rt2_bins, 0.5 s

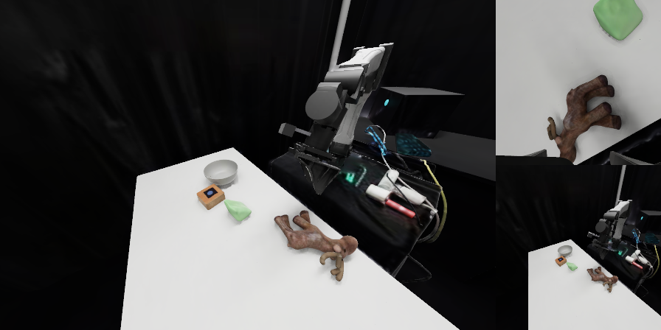R 358 122 195, 44 4 -90, -58 -75 -32, 73. Camera 654 280 458, -41 -73 -55, -85 52 -5

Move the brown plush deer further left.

0 131 165 97 132 156 65 3
